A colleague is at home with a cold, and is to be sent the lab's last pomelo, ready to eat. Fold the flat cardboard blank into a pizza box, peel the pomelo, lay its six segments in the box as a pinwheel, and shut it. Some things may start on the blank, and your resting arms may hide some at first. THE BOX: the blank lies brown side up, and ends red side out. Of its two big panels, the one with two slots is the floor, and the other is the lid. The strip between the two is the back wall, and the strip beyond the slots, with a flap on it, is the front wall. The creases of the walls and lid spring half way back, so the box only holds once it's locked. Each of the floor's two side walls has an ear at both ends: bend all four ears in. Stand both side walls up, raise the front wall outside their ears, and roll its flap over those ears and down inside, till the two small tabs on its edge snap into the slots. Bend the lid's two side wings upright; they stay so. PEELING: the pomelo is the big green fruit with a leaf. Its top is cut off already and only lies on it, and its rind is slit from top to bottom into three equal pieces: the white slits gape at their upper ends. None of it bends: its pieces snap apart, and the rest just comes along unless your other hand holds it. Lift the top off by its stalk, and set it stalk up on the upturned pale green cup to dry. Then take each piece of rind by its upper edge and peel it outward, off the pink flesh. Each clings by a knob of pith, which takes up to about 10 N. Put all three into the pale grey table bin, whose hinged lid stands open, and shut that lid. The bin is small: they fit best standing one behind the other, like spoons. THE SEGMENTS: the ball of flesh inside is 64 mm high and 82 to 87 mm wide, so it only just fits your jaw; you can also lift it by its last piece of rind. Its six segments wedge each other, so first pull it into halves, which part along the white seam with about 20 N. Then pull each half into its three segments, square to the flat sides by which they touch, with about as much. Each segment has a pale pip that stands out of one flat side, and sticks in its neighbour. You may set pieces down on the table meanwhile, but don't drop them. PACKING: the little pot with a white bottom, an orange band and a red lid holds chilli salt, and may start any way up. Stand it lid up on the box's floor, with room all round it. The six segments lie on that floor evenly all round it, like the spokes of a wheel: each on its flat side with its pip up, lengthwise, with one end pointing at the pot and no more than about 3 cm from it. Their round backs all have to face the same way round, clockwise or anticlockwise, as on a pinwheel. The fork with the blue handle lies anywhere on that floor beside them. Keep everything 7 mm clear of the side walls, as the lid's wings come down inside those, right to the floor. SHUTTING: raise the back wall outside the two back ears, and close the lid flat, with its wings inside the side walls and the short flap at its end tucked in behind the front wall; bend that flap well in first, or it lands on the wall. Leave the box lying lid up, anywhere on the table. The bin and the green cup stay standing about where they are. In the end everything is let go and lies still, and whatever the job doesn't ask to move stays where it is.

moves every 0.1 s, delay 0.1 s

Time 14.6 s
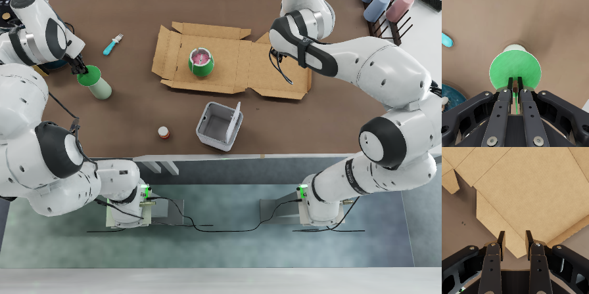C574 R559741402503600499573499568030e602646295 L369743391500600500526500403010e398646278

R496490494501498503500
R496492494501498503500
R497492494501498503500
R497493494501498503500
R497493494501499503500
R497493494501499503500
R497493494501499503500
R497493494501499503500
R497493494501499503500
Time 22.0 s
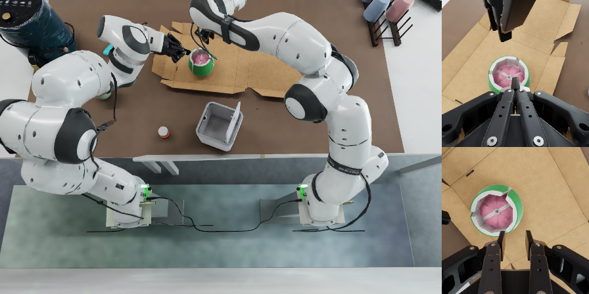C574 R488746425496600496566505575030e567676335 L471748413568570521532497405000e405647298

R491523508504502495500 L512528515502500503500
R492521508504503496500 L509525514502500503500
R493520508504502496500 L507522512503500502500
R493519507504502496500 L506521511503500502500
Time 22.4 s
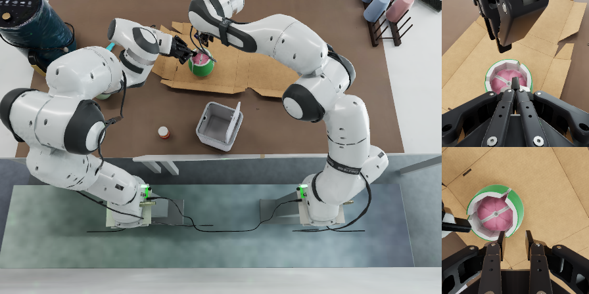C574 R487749426496600496566505575030e566677336 L475752415568570521533497405000e408648303

R494519506504502496500 L504521510502500503500
R494519506504502496500 L504521509502500503500
R495519505504502495500 L504520510502500503500
R495519505504502495500 L504520509502500503500
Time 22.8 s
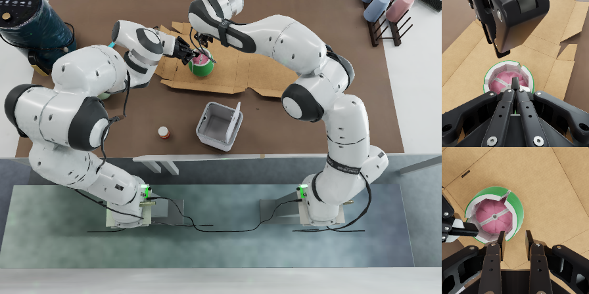C574 R487751426496600496566505575030e566678336 L477755416568570522533497406000e409649305

R495519505504502495500 L504520509502501503500
R495517505504502496500 L502518509502501503500
R495516504504502496500 L500515508502500503500
R495514504504502496500 L498513508502500502500
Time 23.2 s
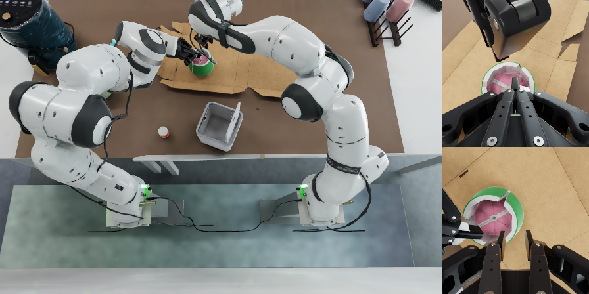C574 R487753426496600496566505575030e566678337 L478757417568570521532497405000e410649307

R496513504504502496500 L498512507502500502500
R496512504504502496500 L498512506503500503500
R496512504504502496500 L498512506502500503500
R496512503504502495500 L498512506502500503500
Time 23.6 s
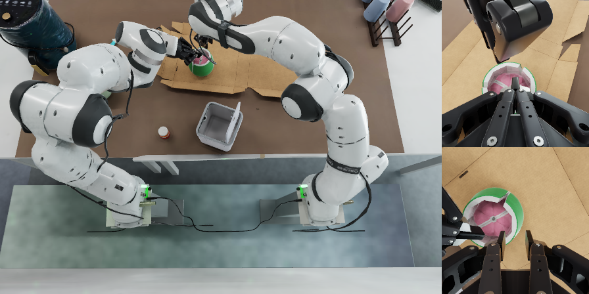C574 R486754426496600497566505575030e566678337 L478757417568570522533497405000e410649307

R496512503503502495500 L498512506502500503500
R496512503503502495500 L497512506502500503500
R497512503503502495500 L497512506502500503500
R497512503503502495500 L497512505502500503500
R497512503503502495500 L498512505502500503500
R497512503503502495500 L498512505502500503500
R497512503503502495500 L498512505502500503500
R496510503503502496500 L497512505502500502500
R495507503502502498500 L497512505502500502500
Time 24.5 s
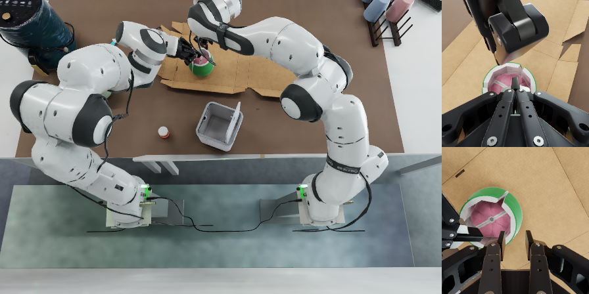C574 R487755426499600498566502575030e565679337 L479757417568570522533498405000e411649307

R496502504 L498512505
R498499506 L498510504
R499498507 L498508504
R499498507 L498508505
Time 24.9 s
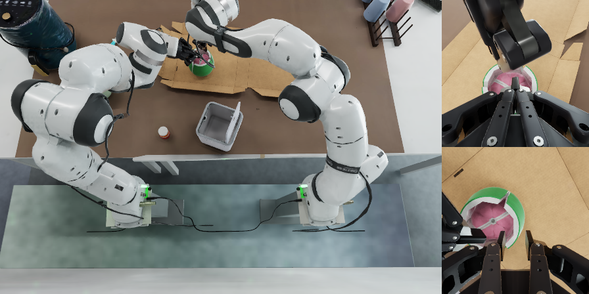C574 R486757425500600498567501574030e564680337 L478758417568570522533498405000e411650308

R499498507 L498507505
R500499506 L498507505
R500500505 L498508504
R500500505 L498508504
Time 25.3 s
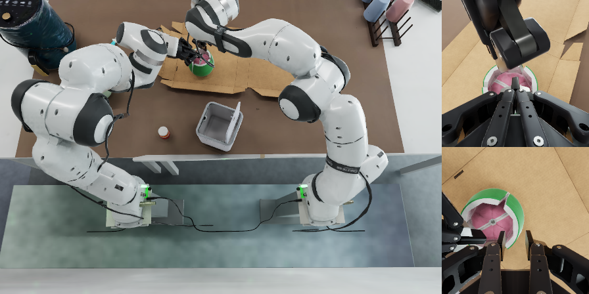C574 R486756426500600499567501574030e564680337 L479758417568570522533498405000e411650308

R500500505 L497508504
R500507505 L498514504
R500515505 L498521505
R500521505 L498527505
R500526504 L497530505
R501527503 L497528505
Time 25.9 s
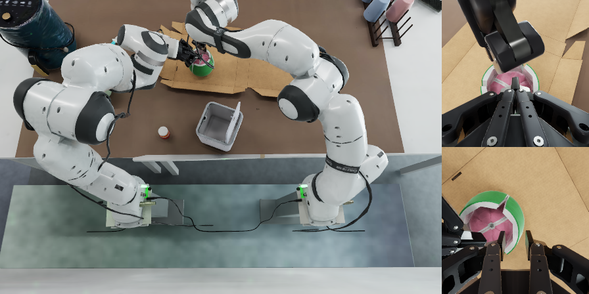C574 R485761427500600499567501574030e564681338 L479762417568570522533498406000e412650310

R502526502 L498524505
R503517502 L498520505
R504509501 L498518505
R504502501 L497517505
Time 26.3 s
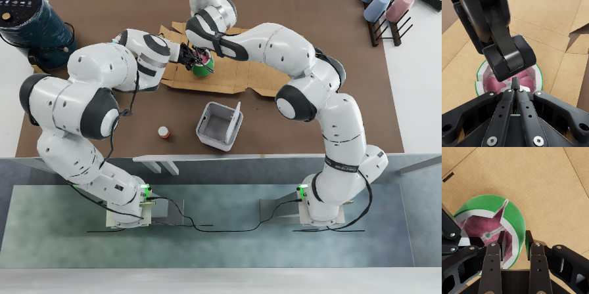C574 R484768427500600499567501574030e563683339 L479767418568570522533498406000e413652313

R505499501 L497518505
R505499501501501499470 L496518504
R505499501501501499470 L496518503
R505499501501501500471 L496518503500501503500
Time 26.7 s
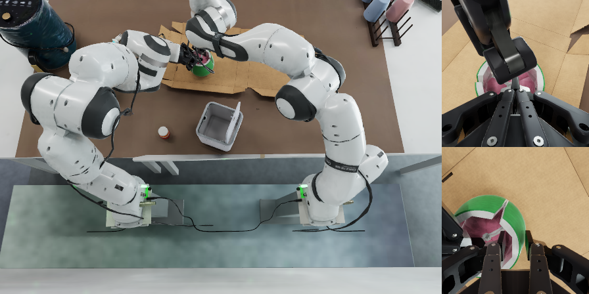C574 R484768427500600499567501574022e563683339 L479767418569569523533499406000e413652313

R502499498500500500486 L495518503500501503500
R501499497500500501488 L495519502500501503500
R501499497500500501488 L495519502500501503500
R501499497500500501488 L495519502500501503500
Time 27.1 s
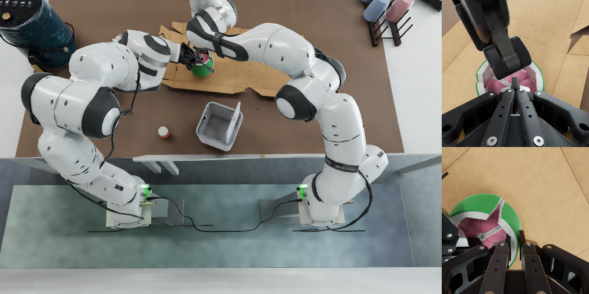C574 R485768428501600499567500574012e563683339 L479767418569569523533499406000e414652313

R501499497 L495519502500501503500
R500499497 L495519502500501503500
R500499497 L495519501500500503500
R500499497 L495519501500500503500
R500499497 L495519501500500503500
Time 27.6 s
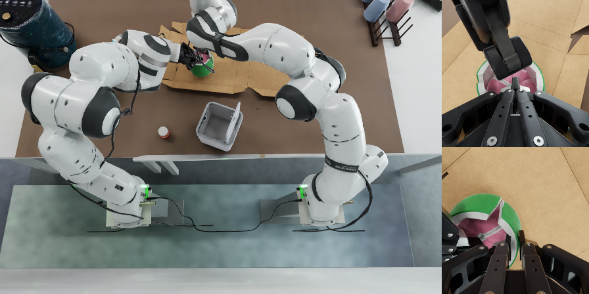C574 R485768428501600500567500574012e563683339 L479767419569569523533499405000e414652314

R500499497 L495519501499500503500
R503499501498500503490 L494519501499500503500
R506499504495500505490 L494518501499500503500
R509499507493500507490 L494518501499500503500
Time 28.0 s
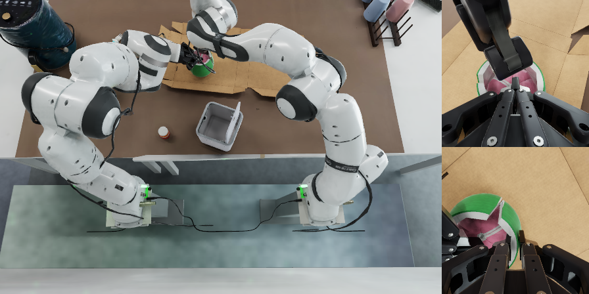C574 R485768428500600500568500574012e564683339 L479767419569569523533500405000e414652314

R512499510491500508490 L494519501499500503500
R513498512490499509490 L494519500499500503500
R514498514490498509490 L494520499499500503500
R516496516491497507490 L493521498499500503500
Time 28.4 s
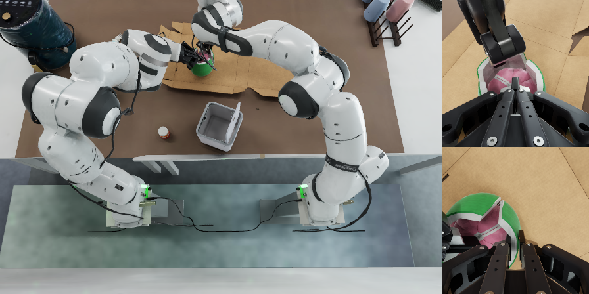C574 R487768429493600494569509572012e566683340 L480766419569569524533500405000e414652314

R517493519492497506490 L492522497499500503500
R518491521493497505490 L490522497498500504500
R515488521494497505490 L490521497499500504500
R507475514498497502490 L492515497499501503500
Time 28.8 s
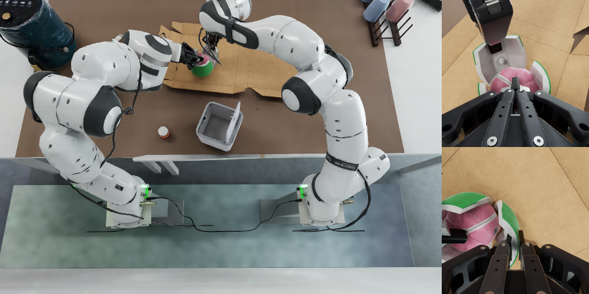C574 R493767433489599489569515571010e569684343 L480768419568569524533500406000e414652315

R500465508501497499490 L492515497499501503500
R496456503504496496490 L492515497499501503500
R497451501506495493490 L492515497499501503500
R501448500508495492490 L492515497499501503500
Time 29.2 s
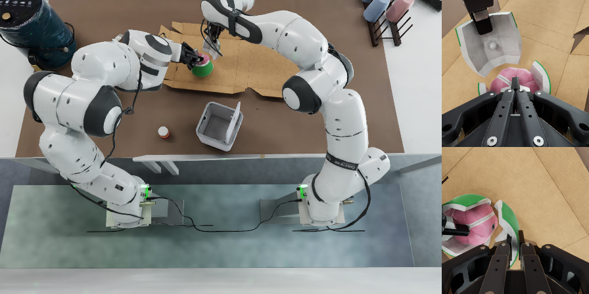C574 R493758436489599491567514572010e569684344 L480768420568569524533500406000e414653315

R503447500508496492490 L492515497499501503500
R507454489507496492490 L491509496499501503500
R510460478505495493490 L490503496499501503500
R512467470504495493490 L489498496499501503500
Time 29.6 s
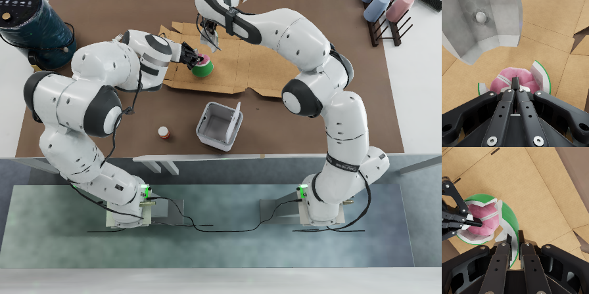C574 R491742434494600500563504577010e568679339 L480768420568569524533500406000e414652315

R515477460502495494490 L488492495499501503500
R516484454501495495490 L487487495
R517489451501495496490 L487481494
R517492448500495496490 L487477493
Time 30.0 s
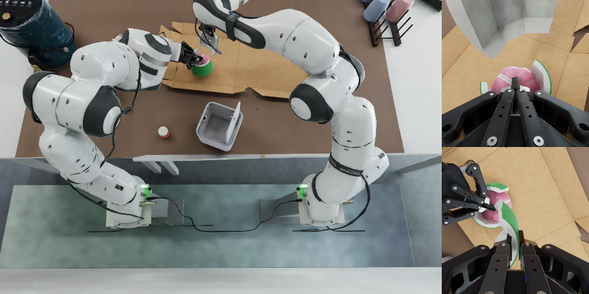C574 R491736423496600501560502580010e571669331 L479767420567570523532501405000e414652314

R516492447500494496490 L488475492
R514492447500494497490 L489475490
R513491448501494498490 L490481488
R513491448501494498490 L490488487
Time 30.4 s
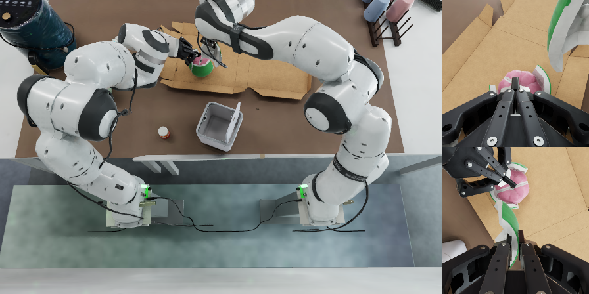C574 R493734408498600500555501583010e577660320 L478760421567570525533502406000e412651311

R513490449500495498490 L491493487
R512490449500495498490 L491496488
R510489449500495499490 L491497489
R509489450500495500490 L491496489
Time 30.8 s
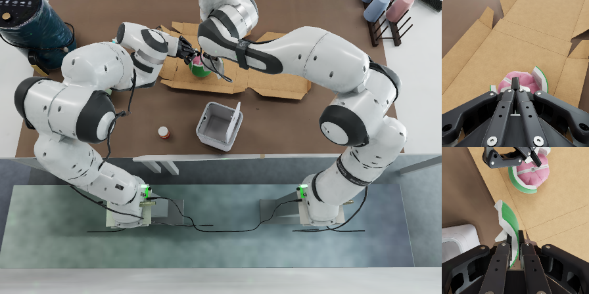C574 R495732395500600500551500586010e581654312 L478760421567570525533502406000e412650310

R508490449500495500490 L492496489
R507491448500496500490 L492496490
R506492448501496500490 L492496490
R504496448503496499490 L492496490
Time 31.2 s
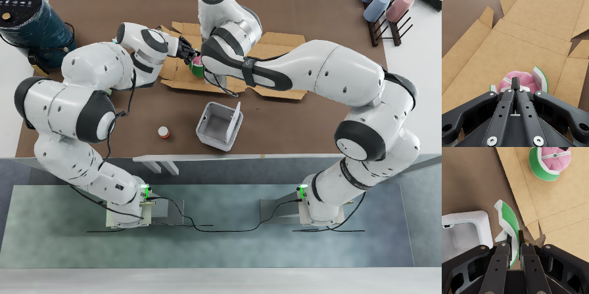C574 R497730381501600501546498589010e587650302 L478760420567570525533502406000e412650310

R504499448504496498490 L492496490
R504500452505496498490 L492496490
R504499466505497498490 L492495491
R505499474506498498490 L494496493
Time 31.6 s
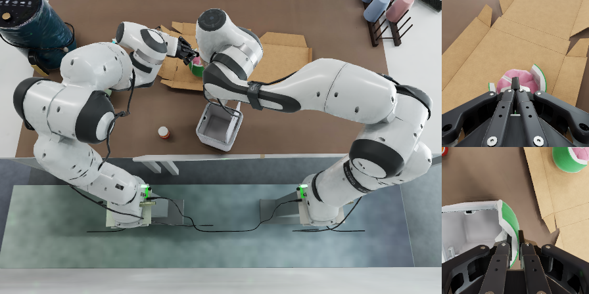C574 R496731365502600504541495591010e591647293 L477760419567571523532500405000e411650309

R506499481506498498490 L497497495
R505499484506498498490 L499499497
R504498486506498497490 L500500498
R503496488505499498490
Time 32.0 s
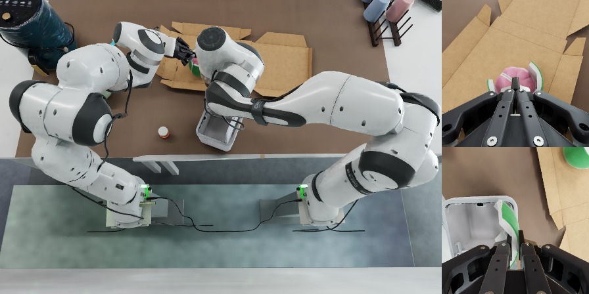C574 R497733357503600508539491592010e594646288 L475759418567571523532500405000e410649308

R502495490505499498490
R502494493505499498490
R502494494505499498490
R502494494504499499490
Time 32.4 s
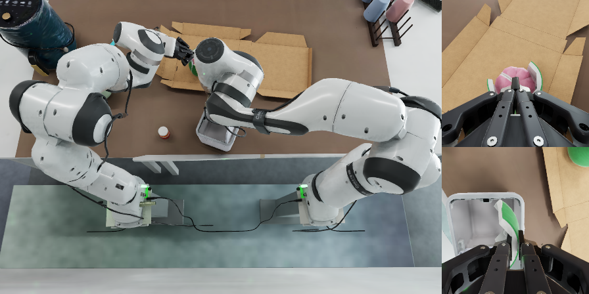C574 R497734353505599511537488592010e596646286 L475759418567571523532500405000e410649308

R502494494504500499490
R502494497504500499490
R502493500503500499490
R502492502
